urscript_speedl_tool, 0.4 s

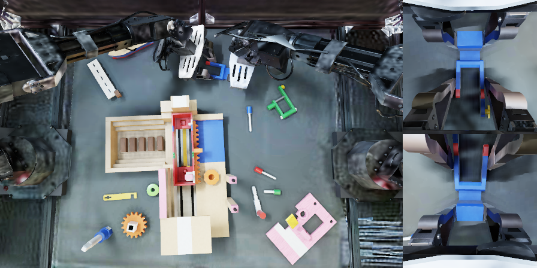R 102 673 266, 0 100 0, 19 0 98, 40. L 31 684 281, 49 87 -11, -21 -1 -98, 45. Camera 699, 0 99 12, 100 0 0

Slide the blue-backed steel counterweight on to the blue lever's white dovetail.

speedl(in_tool([-0.003, 0.006, 0.000, 0.00, 0.00, 0.01]), a=5) # right
rq_move(255) # right
speedl(in_tool([0.002, 0.002, -0.001, 0.00, 0.00, 0.00]), a=5) # left
rq_move(255) # left
